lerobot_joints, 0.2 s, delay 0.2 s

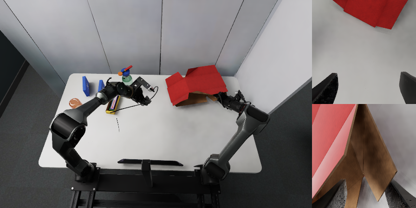R joints -36 126 -65 -89 -49 103, 453 -426 55, 74 40 -54, -20 -64 -75, 45. L joints -29 99 -74 -27 39 31, 359 30 188, 34 -48 -81, -71 -70 12, 72. Camera -158 -40 978, 51 1 -86, 2 -100 0
{"right_j1.pos": -35.8, "right_j2.pos": 126.2, "right_j3.pos": -64.9, "right_j4.pos": -89.3, "right_j5.pos": -49.5, "right_j6.pos": 103.5, "right_grip.pos": 48, "left_j1.pos": -29.2, "left_j2.pos": 99.5, "left_j3.pos": -74.4, "left_j4.pos": -27.4, "left_j5.pos": 39.0, "left_j6.pos": 30.9, "left_grip.pos": 77}

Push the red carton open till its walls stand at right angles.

{"right_j1.pos": -35.8, "right_j2.pos": 126.2, "right_j3.pos": -64.9, "right_j4.pos": -89.3, "right_j5.pos": -49.5, "right_j6.pos": 103.5, "right_grip.pos": 47, "left_j1.pos": -31.8, "left_j2.pos": 101.9, "left_j3.pos": -81.7, "left_j4.pos": -30.8, "left_j5.pos": 44.5, "left_j6.pos": 34.8, "left_grip.pos": 77}
